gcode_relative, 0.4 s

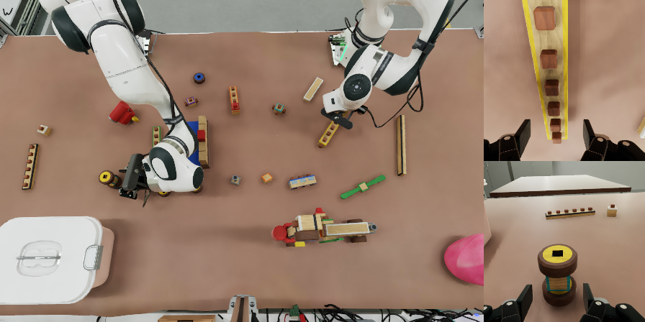R 570 -444 47, -10 -91 -39, -99 11 1, 63. L 262 433 54, -40 29 -87, -60 -80 0, 64. Camera 830 28 933, -35 -2 -94, 0 100 -2

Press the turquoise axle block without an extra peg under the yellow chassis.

T1 G91 G1 X-1.3 Y-8.9 Z-3.9 A0.0 B0.0 C0.0 S63.7
T2 G91 G1 X-3.6 Y1.9 Z-6.2 A0.0 B0.0 C0.0 S63.4
